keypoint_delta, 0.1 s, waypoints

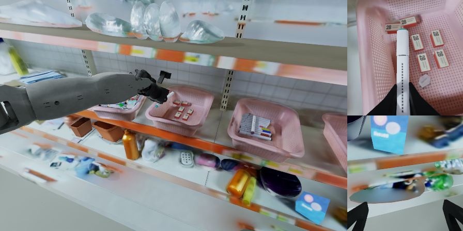R 572 747 196, 51 61 60, 82 -14 -56, 89. L -40 418 695, 36 72 60, 83 6 -56, 13. Base. Head 33 36. Camera 546, 1 59 81, 100 -1 0

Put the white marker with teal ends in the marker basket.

R500501500504498497497499502 L548479490487499508509500493 B500500500 E499500
